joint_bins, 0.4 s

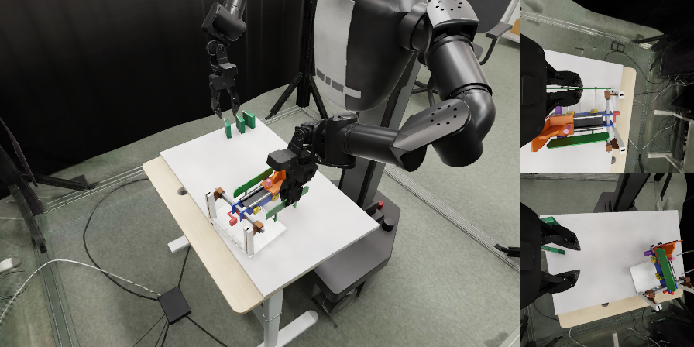R joints -30 -95 59 -130 -24 31 41, 280 -341 204, 5 26 -97, 99 -14 1, 49. L joints -80 51 -116 -128 135 -10 67, 348 131 181, 28 -1 -96, 12 -99 4, 3. Camera 788 645 964, -40 -59 -70, -83 56 0

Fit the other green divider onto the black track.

128 128 128 128 128 128 128 136 143 120 132 137 117 123 132 0
